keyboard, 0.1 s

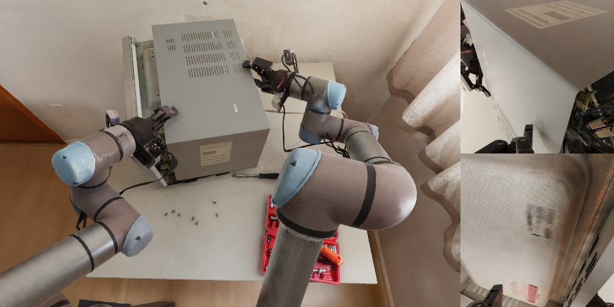R 32 680 651, -83 19 53, -27 -96 -7, 88. L -193 611 432, 42 52 75, -66 74 -14, 30. Camera 915, -3 89 45, 100 4 0

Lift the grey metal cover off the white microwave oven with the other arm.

R> a4 r8 s1 x14 L> x30
